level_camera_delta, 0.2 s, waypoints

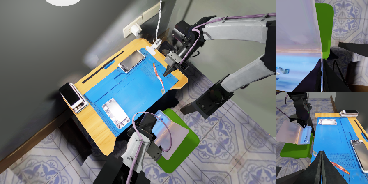R 129 574 245, -61 54 -58, -69 1 72, 0. L 51 735 -65, 26 95 -20, -69 3 -73, 2. Camera 707, 0 96 27, 100 0 0

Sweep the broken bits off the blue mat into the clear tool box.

R500500500501500500500 L509494502502499497498
